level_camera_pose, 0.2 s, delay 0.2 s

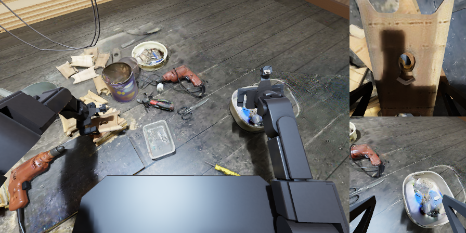R 299 466 383, 9 55 83, 99 -17 0, 99. L -372 656 341, 21 98 6, 28 0 -96, 99. Base. Camera 769, 0 87 50, 100 0 0
R575616346509555583599483500099 L407664335521598506528500404099 B500500500

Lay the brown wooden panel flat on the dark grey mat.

R575617346509555583599483500099 L406664335519598506528500404046
